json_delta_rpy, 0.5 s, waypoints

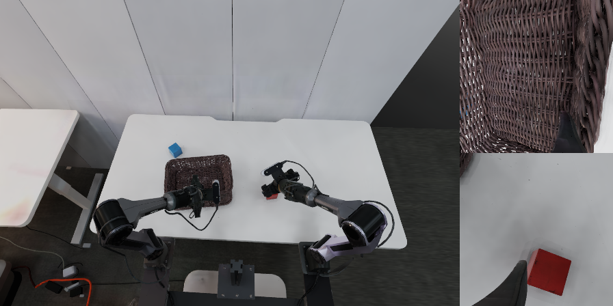R 284 -163 142, 55 12 -82, 48 -86 20, 98. L 211 163 143, 39 4 -92, -91 -9 -39, 40. Camera -182 9 1105, 53 3 -85, 2 -100 -1

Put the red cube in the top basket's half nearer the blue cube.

{"right": {"position": {"x": 1.3, "y": -56.4, "z": 37.1}, "rotation": {"roll": -0.5, "pitch": 1.6, "yaw": -0.5}, "grip": 1.00}, "left": {"position": {"x": 13.4, "y": 6.5, "z": 46.4}, "rotation": {"roll": -3.4, "pitch": 0.6, "yaw": 16.5}, "grip": 0.41}}
